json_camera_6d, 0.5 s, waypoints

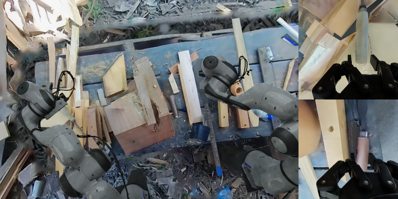R 374 -141 1404, 26 8 96, -96 -5 27, 40. L -516 38 1378, 17 26 95, -77 63 -4, 52. Camera 1424, 0 -6 -100
{"right": {"position": [0.374, -0.141, 1.404], "rotation": [-0.069, 0.995, -0.069, -0.962, -0.048, 0.267], "gripper": 0.040}, "left": {"position": [-0.516, 0.038, 1.378], "rotation": [0.613, 0.727, -0.308, -0.772, 0.634, -0.042], "gripper": 0.052}}

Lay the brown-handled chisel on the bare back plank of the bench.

{"right": {"position": [0.372, -0.139, 1.415], "rotation": [-0.068, 0.996, -0.060, -0.968, -0.051, 0.245], "gripper": 0.041}, "left": {"position": [-0.512, 0.045, 1.381], "rotation": [0.600, 0.745, -0.290, -0.785, 0.618, -0.036], "gripper": 0.052}}
